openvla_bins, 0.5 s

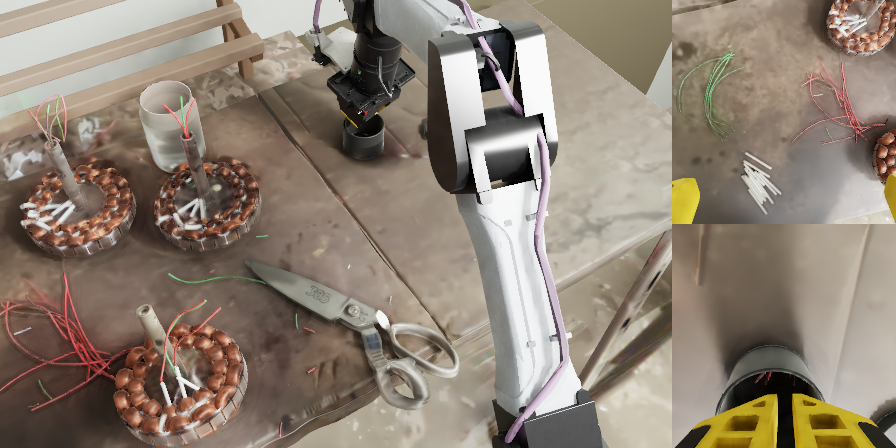R 39 -156 950, -9 40 91, 75 -58 32, 7. L -407 20 485, -15 19 97, 95 -25 19, 94. Camera 702, 1 -62 -78

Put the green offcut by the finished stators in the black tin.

125 98 88 154 111 112 23 128 128 128 128 128 128 255
